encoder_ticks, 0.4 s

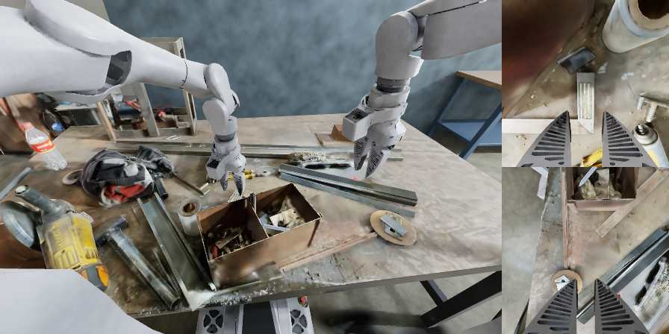R joints 46 -59 -135 -119 11 -29 76, 224 -301 251, 7 -16 -99, 92 38 0, 29. L joints -13 15 125 -61 39 -57 -24, 315 90 76, 8 -4 -100, 41 91 0, 58. Base. Camera -222 24 620, 78 0 -63, 0 -100 1
2573,1373,510,693,2176,1717,2913,29,1895,2223,3474,1349,2491,1396,1774,58,0,0,2048

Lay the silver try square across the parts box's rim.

2576,1372,510,693,2176,1718,2915,31,1911,2214,3474,1366,2508,1404,1787,59,0,0,2048
